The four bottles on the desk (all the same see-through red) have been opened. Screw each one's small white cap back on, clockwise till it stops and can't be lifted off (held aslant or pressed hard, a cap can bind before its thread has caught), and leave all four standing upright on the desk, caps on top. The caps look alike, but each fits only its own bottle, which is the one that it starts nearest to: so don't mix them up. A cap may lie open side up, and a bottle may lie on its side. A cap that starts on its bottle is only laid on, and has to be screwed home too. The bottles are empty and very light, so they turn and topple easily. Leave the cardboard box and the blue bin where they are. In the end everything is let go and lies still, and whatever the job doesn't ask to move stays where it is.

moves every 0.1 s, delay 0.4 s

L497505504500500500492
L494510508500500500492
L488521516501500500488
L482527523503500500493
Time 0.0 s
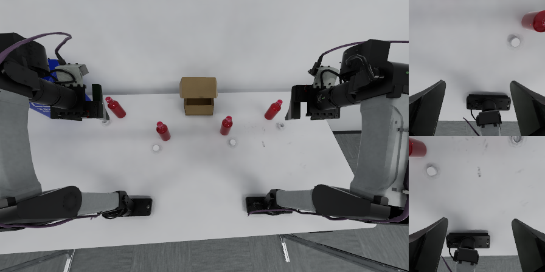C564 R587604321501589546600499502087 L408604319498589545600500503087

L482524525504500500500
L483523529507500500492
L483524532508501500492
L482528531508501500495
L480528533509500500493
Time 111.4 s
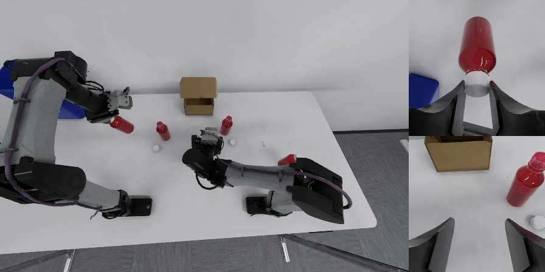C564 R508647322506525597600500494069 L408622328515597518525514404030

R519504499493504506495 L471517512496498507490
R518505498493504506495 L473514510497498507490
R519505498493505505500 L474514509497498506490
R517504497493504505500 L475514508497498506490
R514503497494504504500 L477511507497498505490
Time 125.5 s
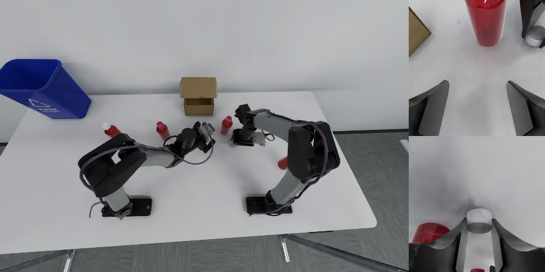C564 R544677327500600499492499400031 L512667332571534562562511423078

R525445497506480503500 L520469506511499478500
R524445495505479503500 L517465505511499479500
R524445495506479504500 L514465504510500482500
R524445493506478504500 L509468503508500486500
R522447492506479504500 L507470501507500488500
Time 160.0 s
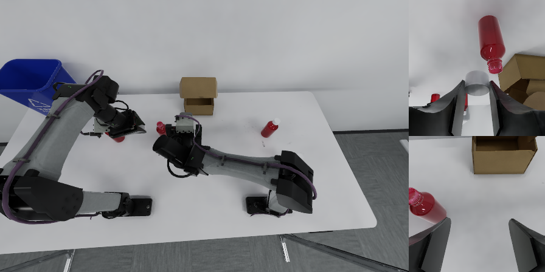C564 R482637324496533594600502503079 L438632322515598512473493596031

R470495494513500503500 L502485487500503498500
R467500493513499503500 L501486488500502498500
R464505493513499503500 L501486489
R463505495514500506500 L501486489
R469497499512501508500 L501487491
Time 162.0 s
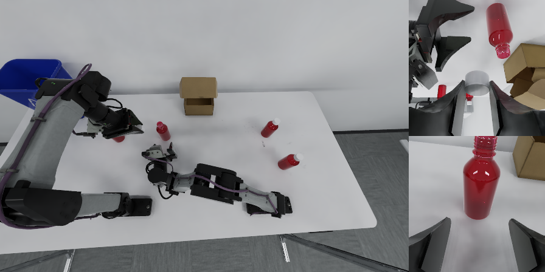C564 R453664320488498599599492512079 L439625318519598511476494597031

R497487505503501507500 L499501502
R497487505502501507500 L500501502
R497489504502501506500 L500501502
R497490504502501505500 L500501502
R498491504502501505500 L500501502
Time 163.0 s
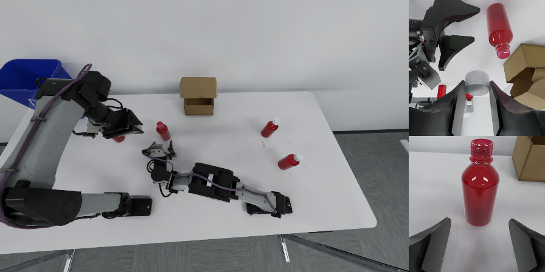C564 R452664323490494599599498510079 L439625318519598511476494597031

hold
hold
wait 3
R498503504 L500500500500500500506
R498507509
R497513520
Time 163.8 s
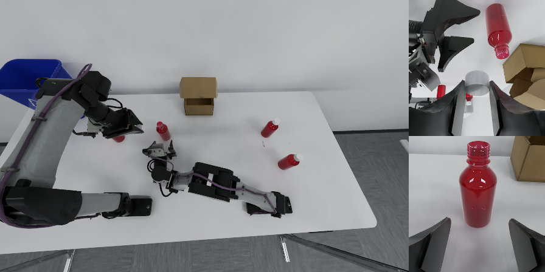C564 R453663323491494599600499509079 L439625319519598511475494597031

R498520529
R497519534499498498495
R495516534499497498495
R492509529499495498494
R489506525500494499500
R490506517500494498500
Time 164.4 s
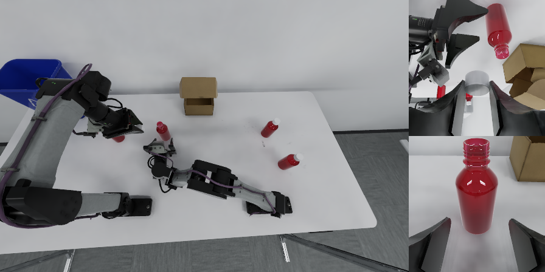C564 R453666329494493600600500506079 L439625319519598511475494597031

R490507513499494498500
R492507507499495498500
R492505503499495498500
R493505501499496499495
R494505501499496499495
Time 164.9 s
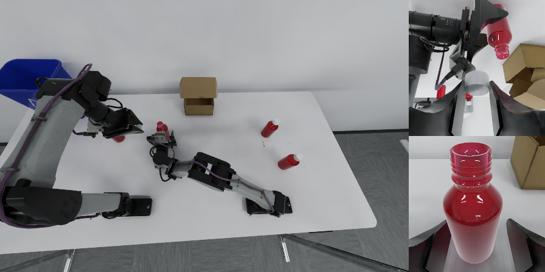C564 R453668340495493600600500505073 L439625319519598511475494597031

R494504501499496499493
R494504501499496499493
R496504501500497499493
R497503501500498500493
R499501501500499500493
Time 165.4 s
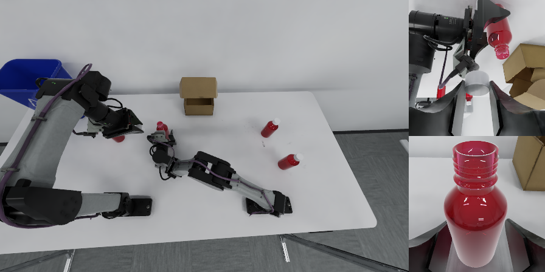C564 R452669341494494600600499506068 L439625319519598511475494597031

R500500501500500500493
R500499500500500500493
R501499500500500500495
R500499500500500500495
R501494499500500500506
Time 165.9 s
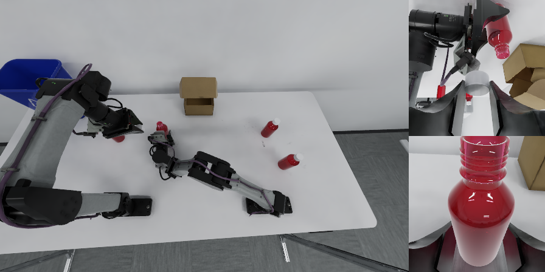C564 R450670341490494599600498510057 L439625319519598511475494597031

R502490499
R503484493501499499500 L501500502501501500500
R503478487502497498500 L502501505501502501500
R503477479504494494500 L504504512
R502476475506492492500 L507506517
R498476478505493494500 L505506514
R493475484506493494500 L507506513501500500500
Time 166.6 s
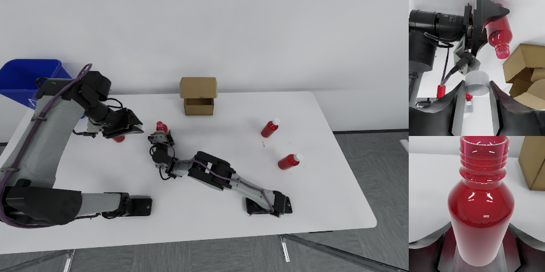C564 R451670341490494599599497510056 L439625319519598511475494597031

R491474491506493493500 L508505511
R492473494506493494500 L509505512
R493473495505494495500 L508505511
R495473496505495498500 L507503509500499500500
R495472498504496499500 L507502507
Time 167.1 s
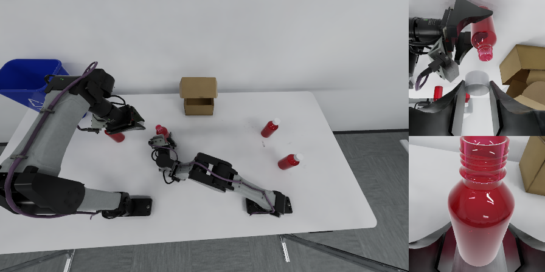C564 R452669337482493598598487517056 L439627324519598511476493597031

R495471500504497499500 L507501507
R495470502504497499500 L507502506
R494468503504497499500 L506503506
R495468503504498500500 L506502504
R497469502503499501500 L506501502
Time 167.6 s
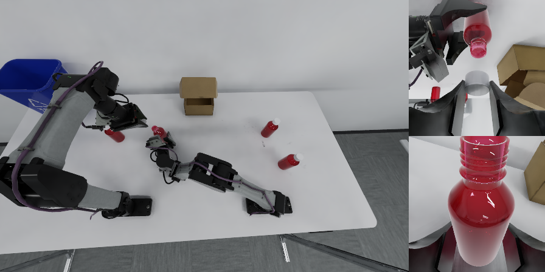C564 R449669336475492596595478523056 L440629328519597512476493597031

R498469502503500502500 L505500501
R498469501503500503500 L505500500
R498469501503500503500 L505500500
R498469501503500503500 L505500500
R498470501503500504500 L503500500
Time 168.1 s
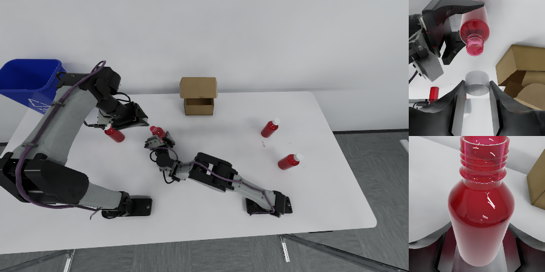C564 R448669337472492596593474526056 L441630330519597512475493597031

R499476501502500504500
R500488500
hold
R501505500
R501505500
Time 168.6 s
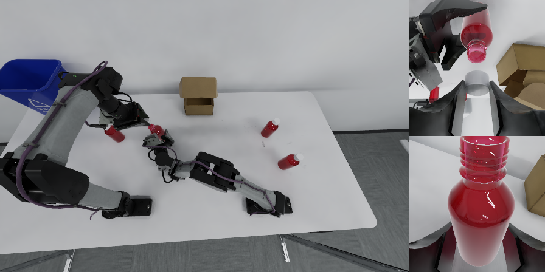C564 R447663337471490595593475525056 L442630330519597511475494597031

R501505500
R501505499
R501505499
R501505499
R501505499
R501505499
R501505499
R501505499 L501502500500500500490
R501504500 L501505500
R500504500 L502510500500500501490
R500503500 L502515500500500502490
R500503500 L502519498
R500503500 L500520498
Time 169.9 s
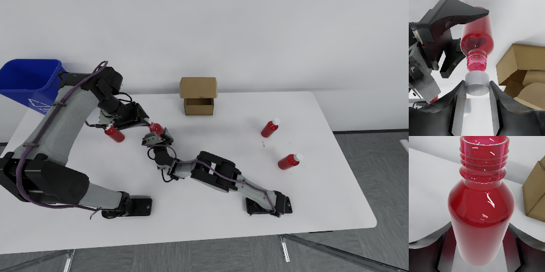C564 R447660337472488595594477525056 L442630330519597511475494597031

R500503500 L499515499
R500503500 L499514499
R499503499 L500513499
R499503499 L500514499
R499503499 L500513499
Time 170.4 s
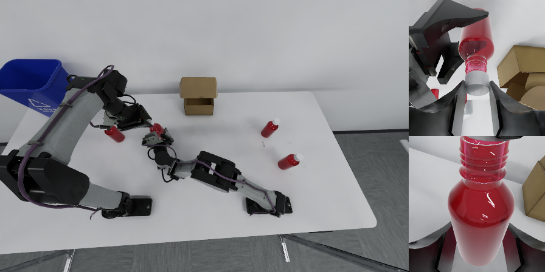C564 R448660337472489595594477525056 L444633330519598512476493597031

R499503499 L500512498
R499503499 L500510498
R499502499 L499508498
L499507498503519503490
L499506499507538505490
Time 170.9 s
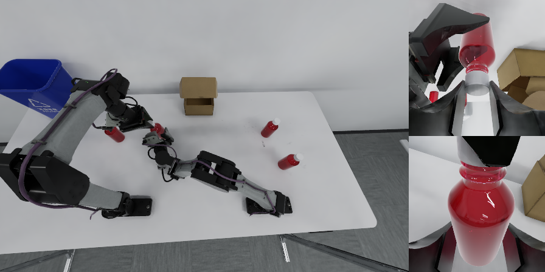C564 R448660338472488595594477525056 L444636331518598512476493597031

L499506499510555507490
L499504499512564508490
R499497499 L498503498509549506490
R498496499 L498502496505531504490
R498496498 L498502495502517502490
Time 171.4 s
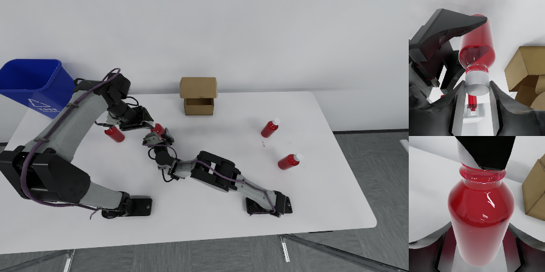C564 R448661338472489595594476525056 L444638331518598512494489599031

R498496498 L499502495501510501490
R499496499 L499501496500506501490
R499496500 L499501497500504500490
R500497500 L499501498
R500497500 L500501498
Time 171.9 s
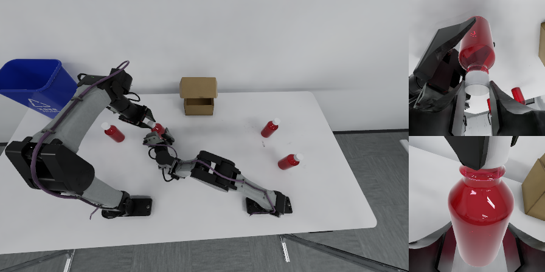C564 R448662338472489595594476525056 L444638332518598513538481591031

R500497500 L500501498
R500497501
R500497501
R500497500
R500497501
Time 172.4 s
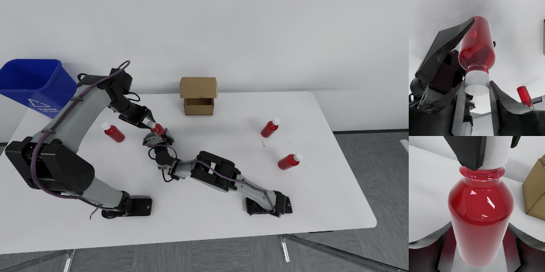C564 R448662338472489595594476525056 L444638331518597513542480588031

R500497500
R500497500
R500497501
R500497501
R500497500 L501502500501507501490
R500497500 L501502501502515502490
R500497501 L501502502506536504490
R500498501 L502501502510554507490
R501497501 L502500503513568509490
R500497501 L502498502515574510490
R500497501 L501497501515577510490
R499497500 L500497500516579510490
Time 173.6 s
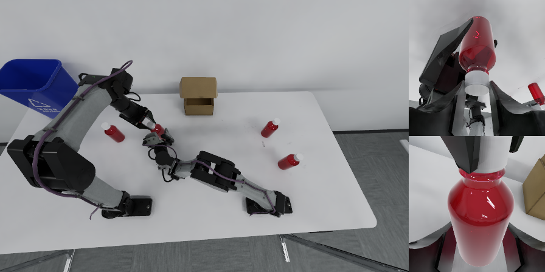C564 R448662337472489595594475525056 L444639331519597512558479579031

R499497500 L500497500515580511490
R499498500 L500497500515580511490
R499498500 L499497501515580511490
R499498500 L499497501515580511490
R498497500 L498496500516581512490
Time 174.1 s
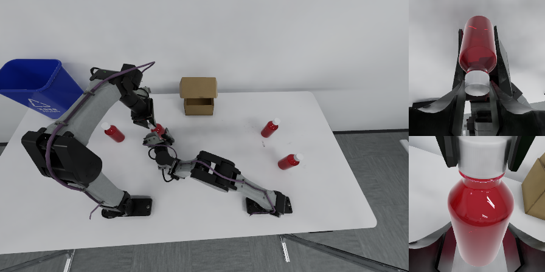C564 R448662338473489596594476524056 L445639331520597512598480502031

R497497499 L497496499517583512490
R497497500 L497495499518584512490
R498497500 L497494502518583511490
R499497500 L499493505515562509490
R501498500 L499493507511540506490
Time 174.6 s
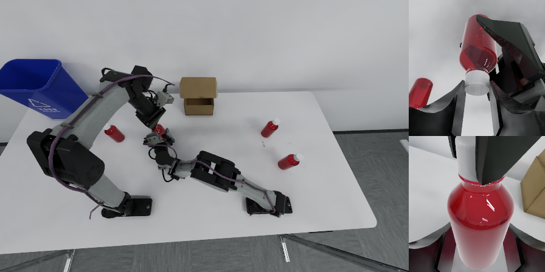C564 R449662338474490596594477523056 L446640331520598509561495421031

R501498501 L499491508508522504490
R501498500 L499489506507514503490
R501498500 L498486505506510503490
L498482504506508502490
L498480504506507502490
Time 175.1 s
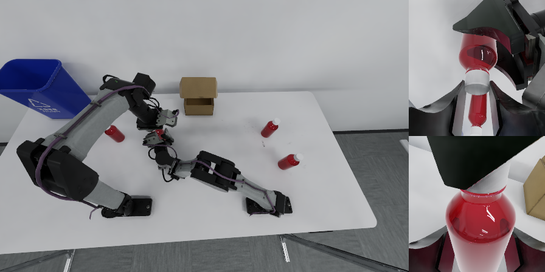C564 R448662338471489595594476525055 L445641329519598506493508401030

L497479504506506502490
L497480504506506502490
L497482504506505502490
R501503499 L498483504506505502490
R501503500 L498483504506504502490
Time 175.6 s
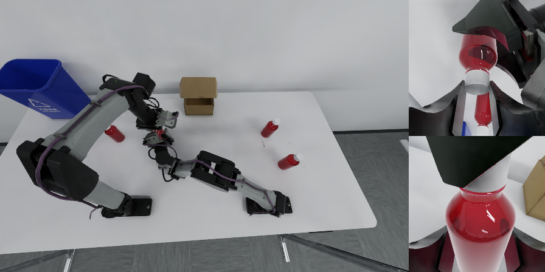C564 R448661338472489595594476525055 L445640329519598506487509401030

R501503499 L497484504506504502490
R501503499 L497484504506504502490
R501504499 L498485504505503501490
R501505500 L498487504505502501490
R501508499 L498490504504501501490
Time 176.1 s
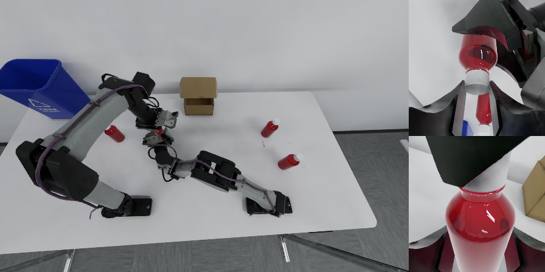C564 R448660338472488595594476525055 L445640329519598506485509401030

R502511499499501497500 L499493504504500501490
R502513499498501497500 L499495504503500501490
R502513499498501496500 L499496504
R501513499498500496500 L499497504
R501514499498500496500 L499497504
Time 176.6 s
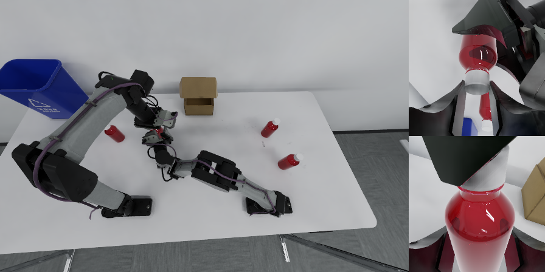C564 R447658338472487595595479525055 L445637329518598507482510402030

R502513499498500496500 L499497503
R502513499498500496500 L498497503
R502513499498500496500 L499498503
R502512500499500497500 L499498503
R502512500499501497500 L499498503
R502512500499500497500 L499498503
R502511500499500497500 L499498503
R502511500499500497500 L499498502
R502512500499500497500 L500499502
R502512500499500497500 L500499502
R502512500499500497500 L500499502
R502511500499500497500 L500499502
R502511500499500497500 L501499502
R502511500499500497500 L501499502
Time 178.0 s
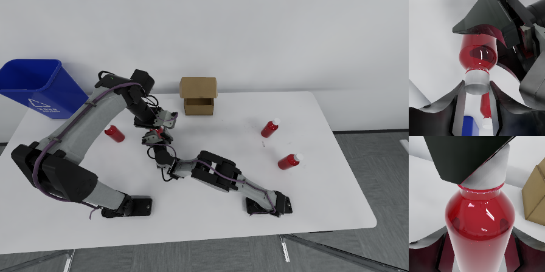C564 R447657338472486595595479525055 L445636329517598507481511402030

R502511500499500497500 L501499502
R502511500499500497500 L501499502
R502510500499500497500 L501499502
R502510500499500497500
R502510500499500497500
R502510500499501497500
R502510500499501497500
R502510500499501497500
R502510500499500497500
R502510500499500497532
R502510500499501497532
R500503500500500500522 L501505496
R496481502502500507500 L501519484489501499490
R495469502504500510500 L501525482487501500490
R495468502504500510500 L501525483487501500490
R495469502504500510500 L501521486489501500490
R497470495504500509500 L503514490491500499490
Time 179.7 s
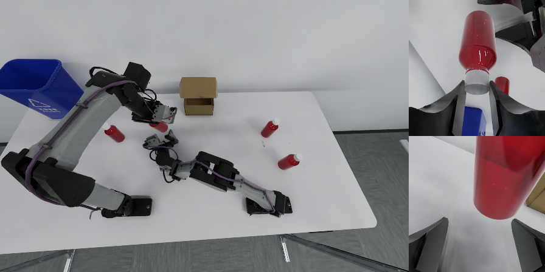C564 R449669337471494596591468526086 L444630334517596521481524405030

R499473488503500508500 L502508491493500499490
R503476474502500506500 L501504493496500499490
R509482463501500503500 L500501495
R511489467 L499500497
R518487471500501497500 L503502501498499502490
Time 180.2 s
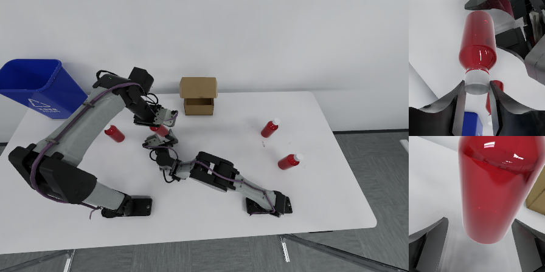C564 R449666337472491595593472525086 L445635332517598513481516403030

R527484475499502494500 L506504505497499505490
R527483482499503494500 L507504507497499505490
R529476489498502492500 L512505513498498508490
R533476494497501489500 L515504515499498511490
R540480497495501484500 L516506517498498513490
